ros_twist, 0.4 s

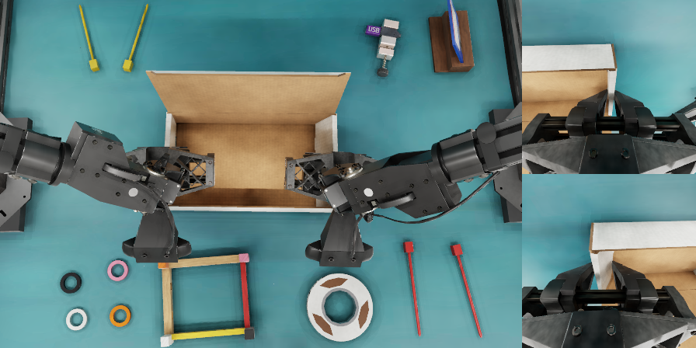R -1 -104 29, 34 3 -94, 4 100 5, 28. L 13 149 39, 38 6 -92, 1 100 7, 8. Camera -166 4 766, 21 0 -98, -2 -100 0

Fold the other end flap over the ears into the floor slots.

right_twist: {linear: {x: 0.007, y: -0.028, z: -0.009}, angular: {x: -0.12, y: 0.00, z: 0.00}}
right_gripper: {position: 0.000}
left_twist: {linear: {x: -0.002, y: 0.003, z: 0.000}, angular: {x: 0.01, y: 0.00, z: 0.00}}
left_gripper: {position: 0.000}
